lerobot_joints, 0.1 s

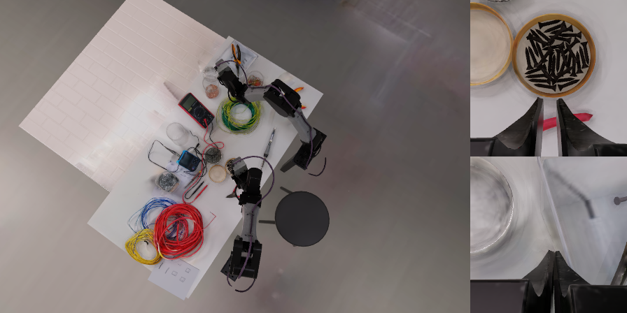R joints -1 133 78 28 28 -5, 568 -408 26, 77 -50 -40, -41 -87 29, 0. L joints -65 93 47 -3 -29 -28, 221 -1 67, 68 -31 -66, -43 -90 -2, 11. Camera 146 136 1351, 10 -15 -98, -83 -56 0
{"right_j1.pos": -1.3, "right_j2.pos": 132.7, "right_j3.pos": 77.7, "right_j4.pos": 28.1, "right_j5.pos": 28.5, "right_j6.pos": -4.8, "right_grip.pos": 0, "left_j1.pos": -64.6, "left_j2.pos": 92.5, "left_j3.pos": 47.2, "left_j4.pos": -3.5, "left_j5.pos": -29.1, "left_j6.pos": -27.9, "left_grip.pos": 12}

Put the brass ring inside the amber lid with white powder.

{"right_j1.pos": -1.4, "right_j2.pos": 132.7, "right_j3.pos": 77.7, "right_j4.pos": 28.7, "right_j5.pos": 28.0, "right_j6.pos": -5.3, "right_grip.pos": 0, "left_j1.pos": -64.6, "left_j2.pos": 92.5, "left_j3.pos": 47.2, "left_j4.pos": -3.5, "left_j5.pos": -29.1, "left_j6.pos": -27.9, "left_grip.pos": 12}
